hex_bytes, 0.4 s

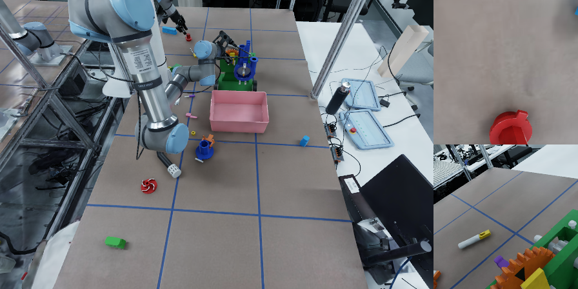R 53 738 1137, 38 55 74, 69 36 -62, 65. L -247 933 1745, 47 88 10, 13 -17 98, 48. Camera 1012, 0 82 57, 100 0 0

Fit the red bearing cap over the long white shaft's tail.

80080080080080080042E7FF80886A7EE7C552F730
